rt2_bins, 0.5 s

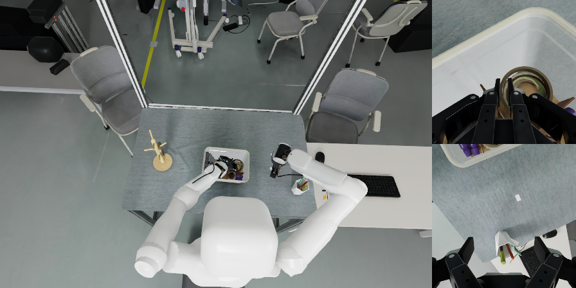R 412 -295 283, 14 -18 -97, 88 -42 20, 88. L 535 -95 69, 57 -44 -70, -64 -76 -4, 13. Camera -19 35 1291, 48 -2 -88, 0 -100 2

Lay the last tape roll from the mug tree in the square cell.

0 128 128 128 128 128 128 0 123 144 174 139 131 130 186
